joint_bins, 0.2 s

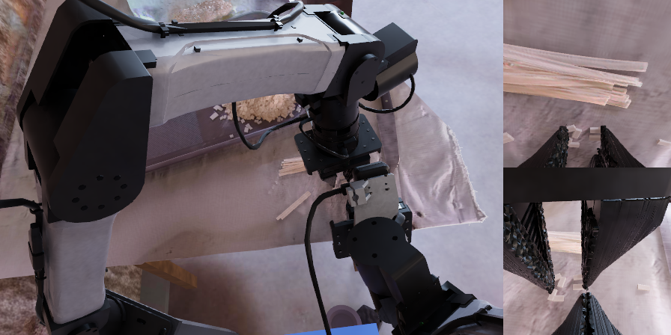R joints 58 116 36 53 25 13, 294 22 12, 78 45 -42, 50 -87 0, 2. L joints -36 126 96 -62 9 -72, 313 48 14, -12 -9 -99, 58 -81 0, 24. Camera 75 2 536, 36 31 -88, 35 -92 -18

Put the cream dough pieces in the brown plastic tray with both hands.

128 128 128 127 128 128 0 128 127 127 129 127 127 50
